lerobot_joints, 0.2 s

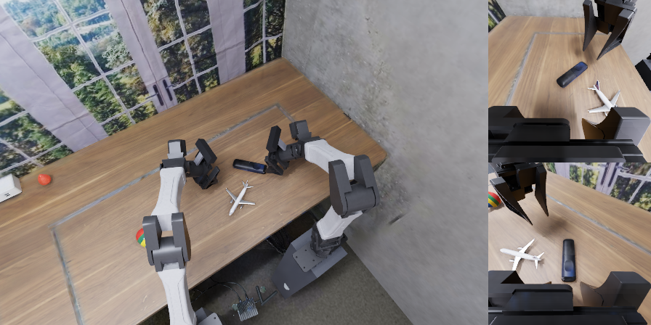R joints -21 91 50 -22 -42 -51, 340 -284 64, 56 51 -65, 66 -75 -1, 60. L joints -27 135 112 -41 44 53, 427 -72 60, -3 -76 -65, -100 3 2, 62. Camera -48 97 991, 42 -28 -86, -56 -83 0
{"right_j1.pos": -20.8, "right_j2.pos": 91.1, "right_j3.pos": 50.4, "right_j4.pos": -21.6, "right_j5.pos": -42.5, "right_j6.pos": -50.9, "right_grip.pos": 81, "left_j1.pos": -27.4, "left_j2.pos": 134.5, "left_j3.pos": 111.7, "left_j4.pos": -41.2, "left_j5.pos": 43.6, "left_j6.pos": 53.5, "left_grip.pos": 84}

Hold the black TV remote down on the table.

{"right_j1.pos": -20.2, "right_j2.pos": 91.8, "right_j3.pos": 50.3, "right_j4.pos": -20.2, "right_j5.pos": -42.0, "right_j6.pos": -50.0, "right_grip.pos": 82, "left_j1.pos": -27.4, "left_j2.pos": 134.6, "left_j3.pos": 111.5, "left_j4.pos": -41.3, "left_j5.pos": 43.4, "left_j6.pos": 53.5, "left_grip.pos": 86}
